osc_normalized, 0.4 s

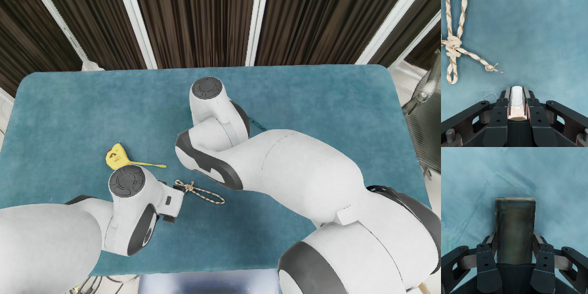R 613 81 20, -1 0 -100, -77 -64 0, 46. L 401 225 20, 1 0 -100, -98 21 -1, 15. Camera 267 44 878, 36 0 -93, 2 -100 0

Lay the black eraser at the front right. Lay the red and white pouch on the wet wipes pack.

[-0.002, 0.002, 0.258, 0.010, -0.004, 0.002, 0.87, -0.005, 0.000, 0.261, -0.001, 0.001, -0.004, 1.00]
